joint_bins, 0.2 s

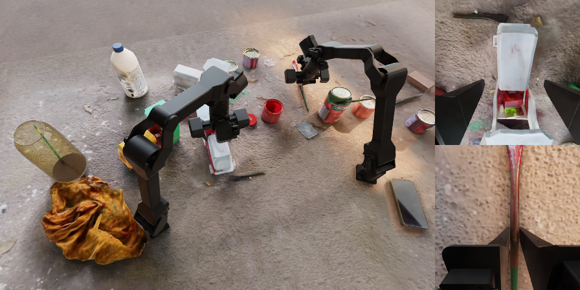R joints -52 125 91 -39 6 19, 478 -336 14, 31 -6 -95, -21 -98 -1, 10. L joints 16 104 92 -78 0 128, 211 121 137, 0 0 -100, -2 100 0, 86. Camera -206 224 784, 50 -12 -86, -23 -97 0

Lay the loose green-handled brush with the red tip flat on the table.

128 128 129 127 127 128 0 128 128 128 128 128 128 255
